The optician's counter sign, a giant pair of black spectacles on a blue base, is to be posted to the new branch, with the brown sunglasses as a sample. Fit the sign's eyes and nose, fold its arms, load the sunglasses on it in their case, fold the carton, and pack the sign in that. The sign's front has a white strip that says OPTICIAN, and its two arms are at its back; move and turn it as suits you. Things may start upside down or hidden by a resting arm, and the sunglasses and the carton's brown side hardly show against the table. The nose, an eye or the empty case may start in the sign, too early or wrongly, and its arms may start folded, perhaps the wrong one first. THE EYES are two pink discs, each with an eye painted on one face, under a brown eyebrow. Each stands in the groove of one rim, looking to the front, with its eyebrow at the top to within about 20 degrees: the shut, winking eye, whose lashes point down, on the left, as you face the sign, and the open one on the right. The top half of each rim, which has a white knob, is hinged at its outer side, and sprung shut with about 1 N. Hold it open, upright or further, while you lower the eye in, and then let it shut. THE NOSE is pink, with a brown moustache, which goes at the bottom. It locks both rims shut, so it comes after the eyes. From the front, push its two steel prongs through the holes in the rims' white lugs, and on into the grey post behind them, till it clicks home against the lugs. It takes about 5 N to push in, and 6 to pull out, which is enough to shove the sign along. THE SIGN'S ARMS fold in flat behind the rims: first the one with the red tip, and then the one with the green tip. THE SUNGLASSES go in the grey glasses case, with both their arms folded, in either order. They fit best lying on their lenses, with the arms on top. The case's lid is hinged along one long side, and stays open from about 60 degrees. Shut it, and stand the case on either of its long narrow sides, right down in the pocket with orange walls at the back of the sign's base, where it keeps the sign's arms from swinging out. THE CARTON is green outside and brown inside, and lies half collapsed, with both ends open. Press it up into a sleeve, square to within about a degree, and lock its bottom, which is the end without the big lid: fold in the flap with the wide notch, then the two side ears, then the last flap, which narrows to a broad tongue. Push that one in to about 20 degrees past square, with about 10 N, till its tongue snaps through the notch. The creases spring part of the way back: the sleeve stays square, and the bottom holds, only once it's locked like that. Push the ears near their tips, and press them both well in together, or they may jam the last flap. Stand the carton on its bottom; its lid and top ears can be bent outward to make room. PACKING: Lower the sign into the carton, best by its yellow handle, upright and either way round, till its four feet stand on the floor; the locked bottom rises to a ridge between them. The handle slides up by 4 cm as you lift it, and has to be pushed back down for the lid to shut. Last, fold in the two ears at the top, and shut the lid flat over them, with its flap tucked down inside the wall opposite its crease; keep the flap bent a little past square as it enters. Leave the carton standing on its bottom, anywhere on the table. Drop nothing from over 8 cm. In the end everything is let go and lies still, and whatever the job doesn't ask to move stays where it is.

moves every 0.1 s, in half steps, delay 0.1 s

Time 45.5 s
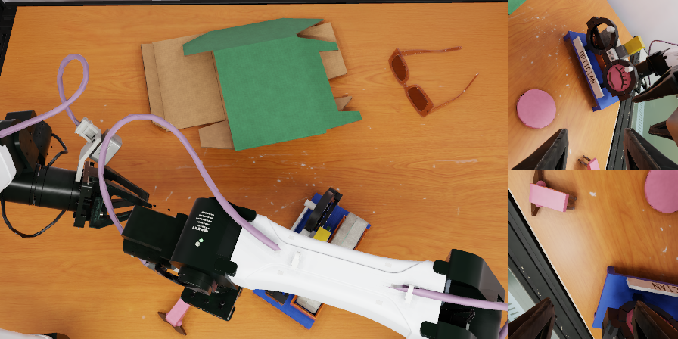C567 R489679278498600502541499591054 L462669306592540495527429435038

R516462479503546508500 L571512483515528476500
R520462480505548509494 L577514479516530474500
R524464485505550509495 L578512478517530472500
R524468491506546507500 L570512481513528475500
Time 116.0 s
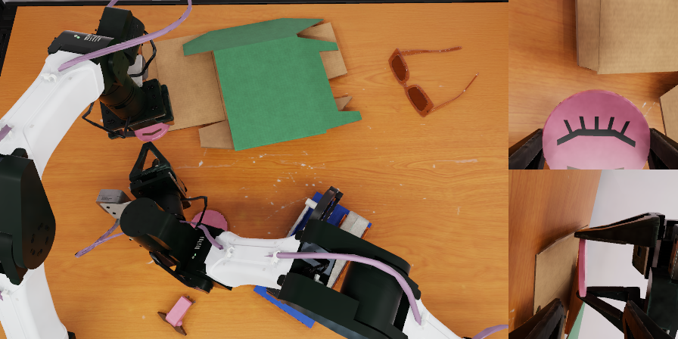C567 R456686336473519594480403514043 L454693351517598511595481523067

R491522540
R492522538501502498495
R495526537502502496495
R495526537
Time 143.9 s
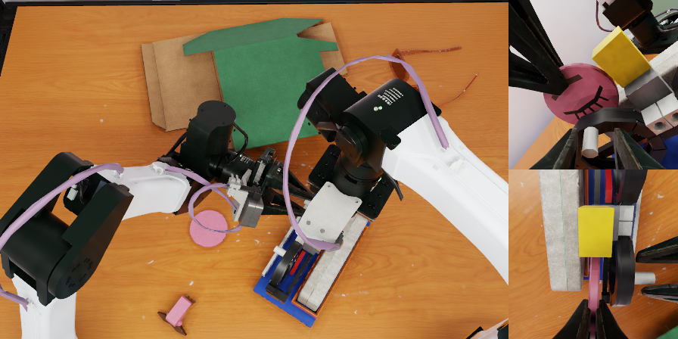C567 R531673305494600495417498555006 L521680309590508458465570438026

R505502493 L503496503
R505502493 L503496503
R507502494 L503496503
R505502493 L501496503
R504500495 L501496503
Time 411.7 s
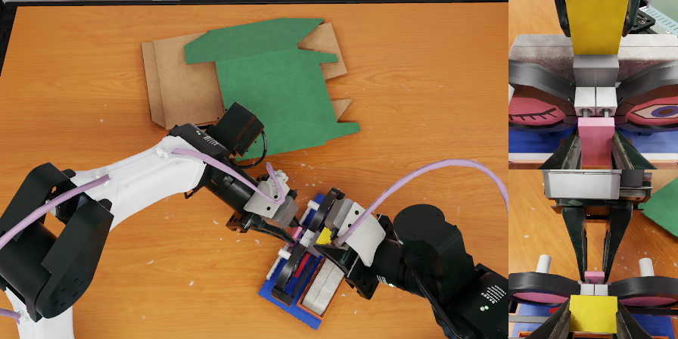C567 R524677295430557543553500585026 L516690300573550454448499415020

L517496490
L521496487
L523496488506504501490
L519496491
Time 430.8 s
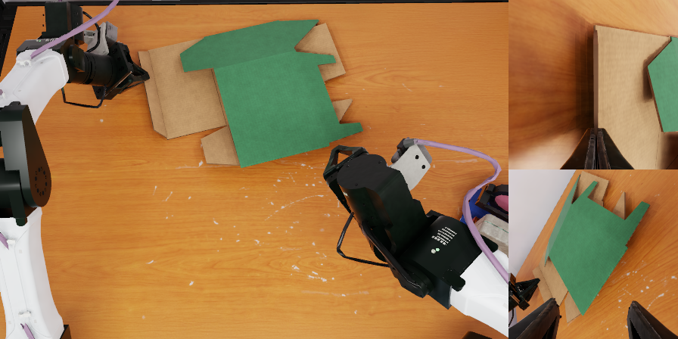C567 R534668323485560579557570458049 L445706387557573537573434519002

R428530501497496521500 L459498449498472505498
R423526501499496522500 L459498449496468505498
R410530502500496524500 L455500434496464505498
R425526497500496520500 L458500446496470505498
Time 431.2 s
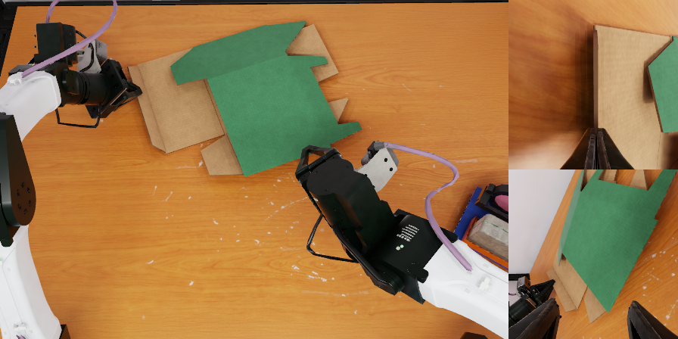C567 R521672325477556579549577459049 L442706377551575543571436528002

R423520501501496522500 L458500446496468505498
R420514504502496525500 L459500445496466505498
R406520504501494527500 L456502430494462504498
R420516502501494522500 L462500442494466504498
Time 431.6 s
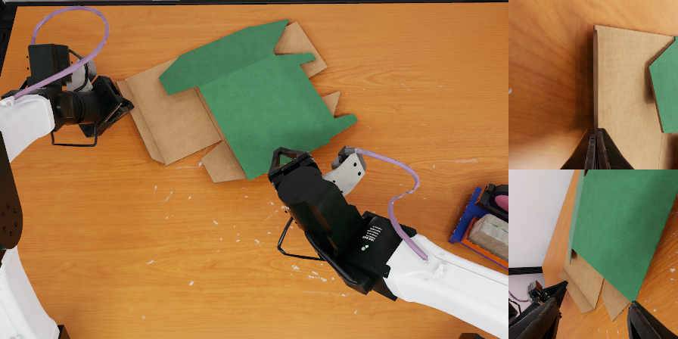C567 R510676326470553580541582461049 L438706369544576548569437537002

R415504504504494526500 L463502444494466504498
R409492508506494531500 L466502443495464502498
R393496510505494533500 L465502430495460502498
R411498504504494526500 L469502442495466502498
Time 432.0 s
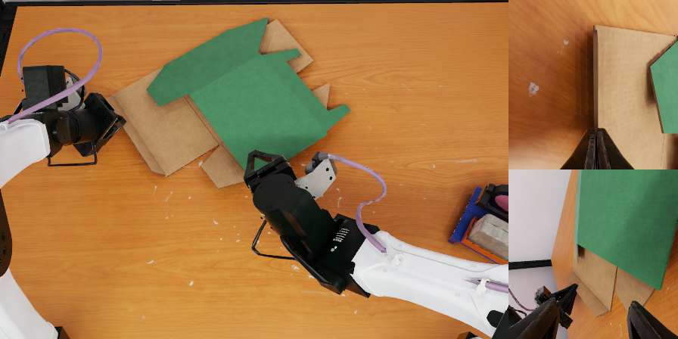C567 R501680327465549580534586462049 L436706362537577551565439545002

R418496503502494525500 L470502434492458503498
R420492502504494526500 L472502424492452503498
R436490502502494521500 L474502410490442502498
R453494497501494512500 L476504406490438502498
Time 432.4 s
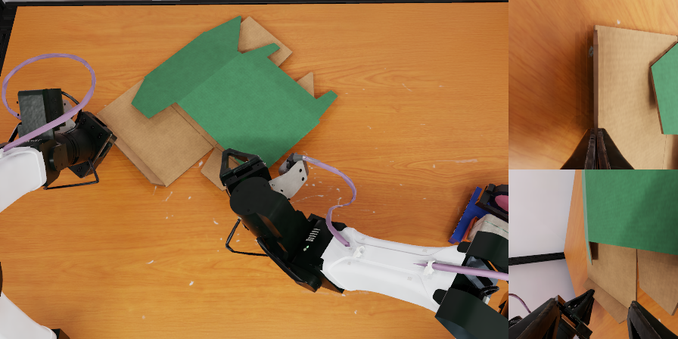C567 R490682329459543580524590464049 L432706353527579555558441556002

R475490493499496506500 L482504418490436502498
R479488493500496504500 L483504425491436500498
R480492491 L481502448494450499498
R481494489 L482502451494448499498
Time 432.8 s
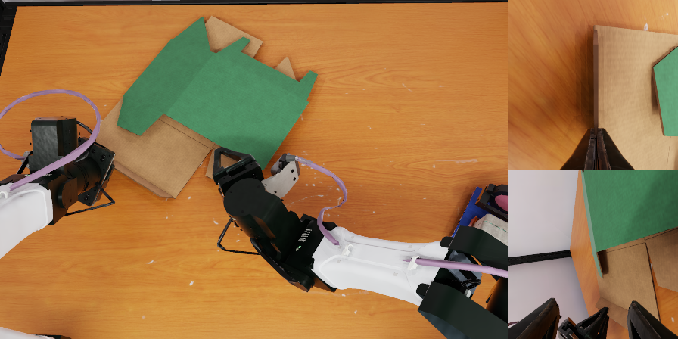C567 R486682330457540581519592465049 L431706339509582557542445572002

R481496489498494499500 L485504454494448499498
R481498489498494499500 L489504456494454499498
R483498490498494499500 L493502457492454499498
R483498490498494499500 L489504460492454499498
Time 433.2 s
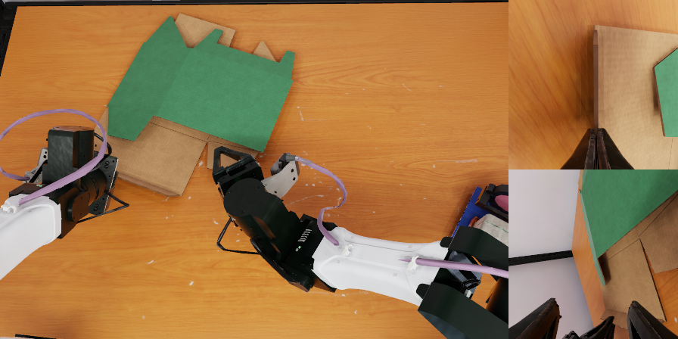C567 R486681330457539581518592465049 L431706335499583556530447579002

R483498490497494497500 L489504460492454499498
R483500488497494497500 L493504462492454499498
R483500488497494497500 L494504464492452499498
R483502488497494497500 L493504466490454498498
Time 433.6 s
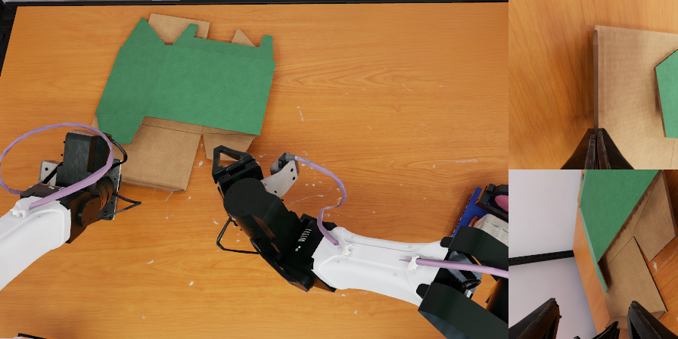C567 R486681330457539581518592465049 L432706332490584554516448584002

R483502488497494497500 L493506471490454498498
R483502488497494497500 L493508477492456499498
R483502488497494497500 L490508483494466499498
R483502488497494497500 L489508484494476499498
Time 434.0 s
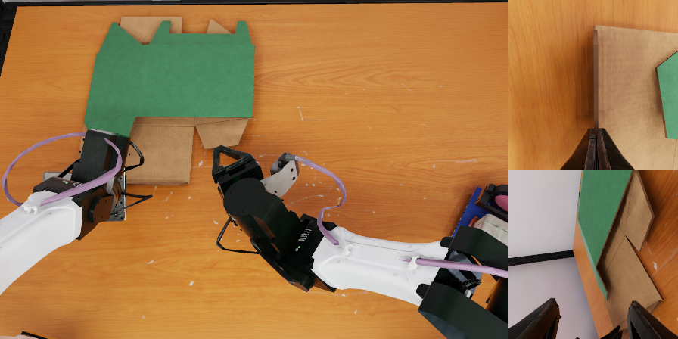C567 R486681330456539581518592466049 L433705329480585548500451587002

R485504489497494497500 L488508484494484499498
R492508492495496496500 L491508485494488499498
R498512495495496496500 L493508486496492500498
R500512496495498496500 L492508488496492500498
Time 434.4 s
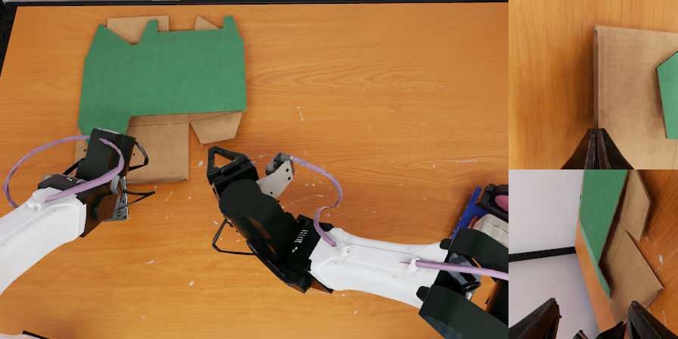C567 R484680329455538581518592466049 L433706329477585547495451587002

R500510496 L492508488496494500498
R499510497 L494508489494494499498
R499508497 L494508489494494499498
R497508497 L494508489494494499498
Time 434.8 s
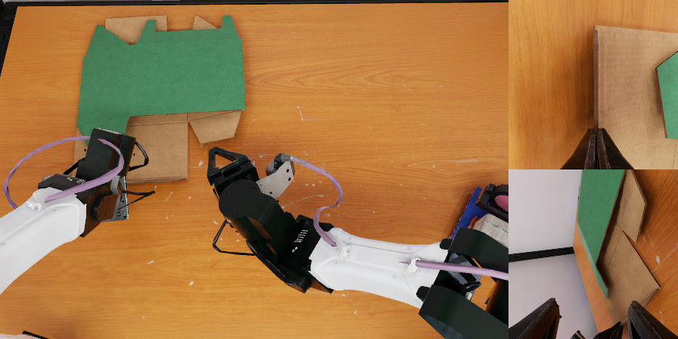C567 R484680329455539581518592466049 L432706329477585547494451587002

R499508497 L494508489496494498498
R499508497 L495508487496494498498
R499508497 L495508487496494498498
R499508497 L495508487496494498498
R499508497 L495508487496496498498
R499508497 L495508487496496498498
R497506497 L495508487496496498498
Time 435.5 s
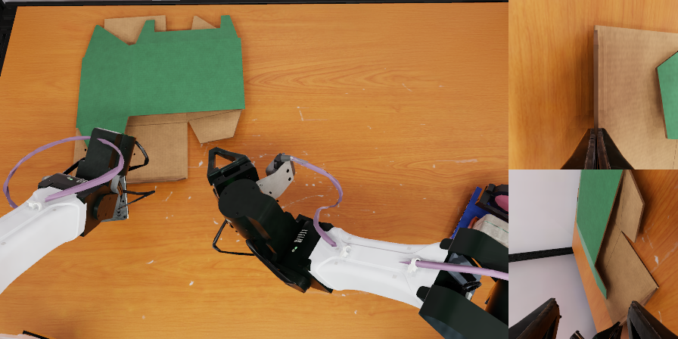C567 R484681329456540580519592465049 L432706329476585547494451587002

R497504497 L495508487496496498498
R498504499 L495508487496496498498
R496502498 L497508488496496498498
L497508488496496498498
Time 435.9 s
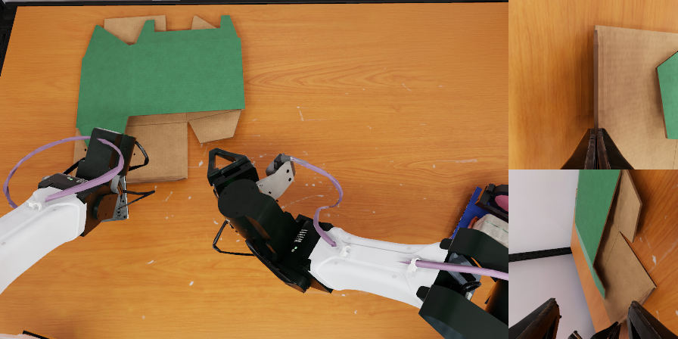C567 R484681329456540580519592465049 L432706329476585547494451587002

L497508488
L497508488
L497508488
L497508488
L497508488
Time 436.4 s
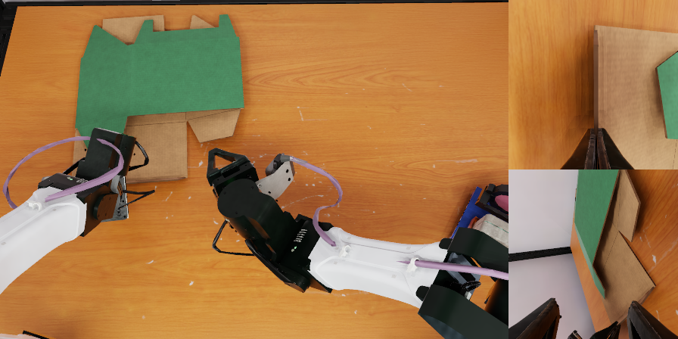C567 R484681329455540580519591465049 L432706329476585547493451587002

L497508488
L499508488
L499508488
L500508489
L500508489
L500508489494500499526
L500508489494500499526
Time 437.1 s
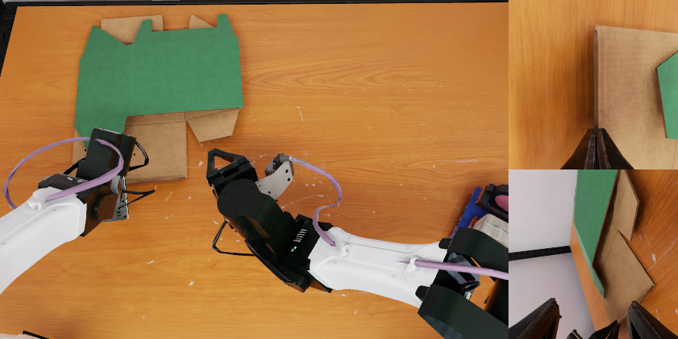C567 R484681328455541580520591464049 L432706329476585546492451587004

L500506491496502500521
hold
L503498503
L506496507
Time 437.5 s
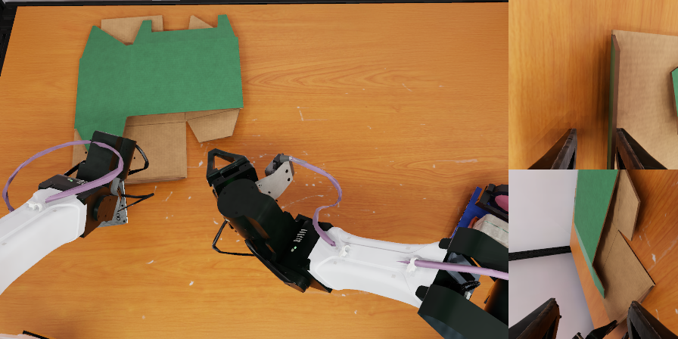C567 R484681328455541580520591464049 L432707326475587543491454588027

L505496509
L505494509
L502494510
L502494510
L507480505
L511468500
L513442490504506500500
L515418487505508502500
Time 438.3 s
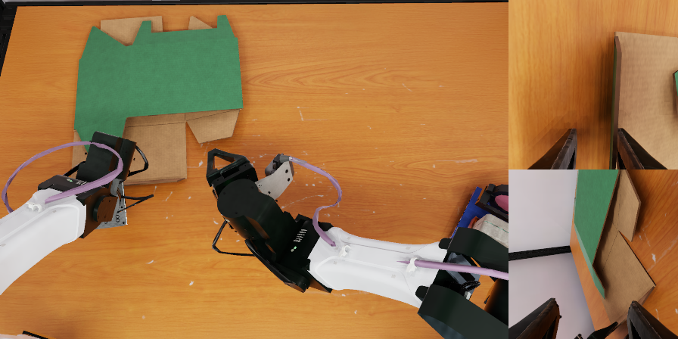C567 R484681328455541580520591464049 L431707325475587542491455589027

L509410495512520507500
L502416505516528514500
L487432510516538523495
L479444513516548529495
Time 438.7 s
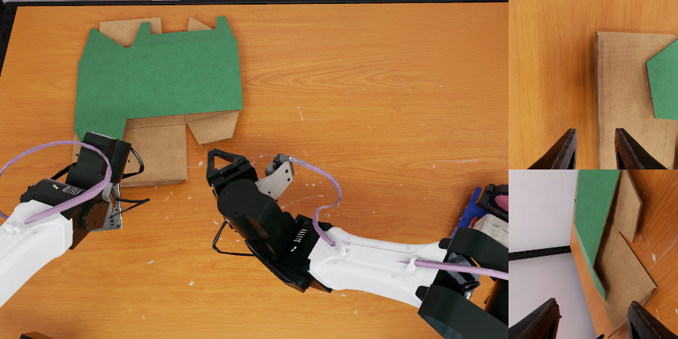C567 R484681328455541580520591464049 L433698322477586545494452588027

L473452512516552533494
L473452516520554535500
L476446524522558534495
L483442529524560535500
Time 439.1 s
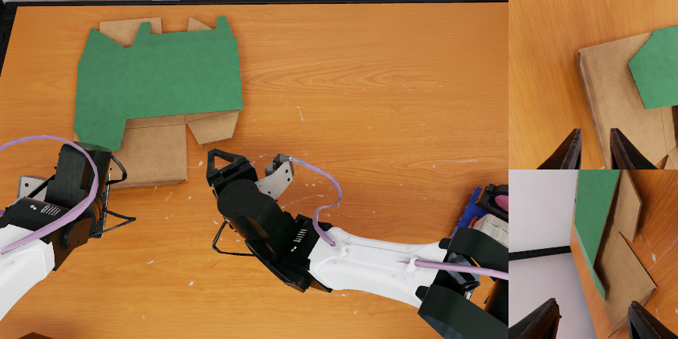C567 R484681328455541580520591464049 L429692320478581554519449584020

R489500510502502501506 L484440530525562533495
R477502523504504502506 L488440532525562533500
R457502542505508502517 L489442530525562533495
R446502557507512503513 L492442529525562533500
